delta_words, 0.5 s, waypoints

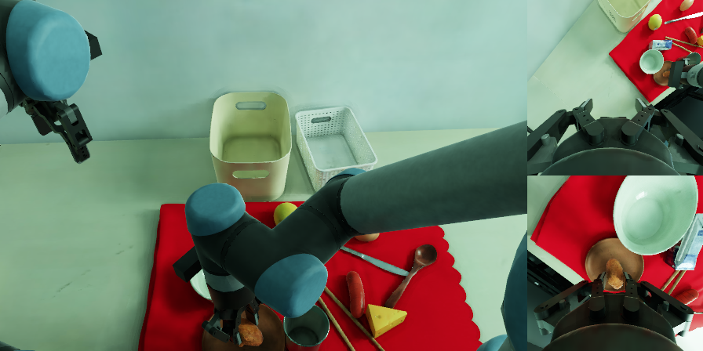R -34 718 327, 10 99 -9, 65 0 76, 34. L -296 440 483, -1 100 3, 77 3 -64, 85. Camera 788, 0 73 69, 100 0 0

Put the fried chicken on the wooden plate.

R right 2 down 3 near 2 tipaway 0 close 34 L right 0
